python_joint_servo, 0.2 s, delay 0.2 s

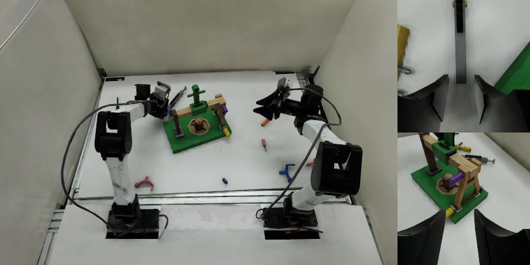R joints -9 88 53 20 -75 -15, 378 -196 236, 39 92 -7, 92 -39 0, 38. L joints -4 121 80 -7 20 21, 509 223 46, 60 -39 -70, -54 -84 0, 36. Camera -191 23 964, 53 2 -85, -1 -100 -3
right.servo_j([-0.153, 1.542, 0.923, 0.343, -1.306, -0.263])
right.gripper.move(0.038)
left.servo_j([-0.076, 2.116, 1.389, -0.122, 0.353, 0.363])
left.gripper.move(0.036)

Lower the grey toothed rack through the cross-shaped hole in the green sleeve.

left.servo_j([-0.082, 2.156, 1.375, -0.072, 0.337, 0.344])
left.gripper.move(0.035)
